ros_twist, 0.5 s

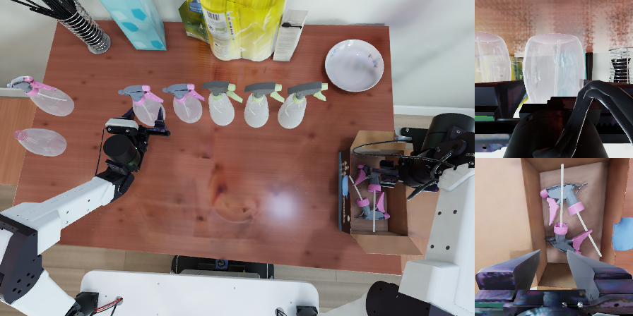R 380 -499 122, -7 -16 -98, 8 98 -17, 39. L 562 174 76, 96 -2 -28, 3 100 5, 75. Camera 310 -146 713, 18 7 -98, 6 -100 -6

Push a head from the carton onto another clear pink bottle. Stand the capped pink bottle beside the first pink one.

right_twist: {linear: {x: 0.001, y: 0.005, z: 0.001}, angular: {x: 0.00, y: -0.03, z: 0.02}}
right_gripper: {position: 0.038}
left_twist: {linear: {x: 0.023, y: 0.001, z: -0.047}, angular: {x: 0.00, y: 0.00, z: 0.00}}
left_gripper: {position: 0.036}
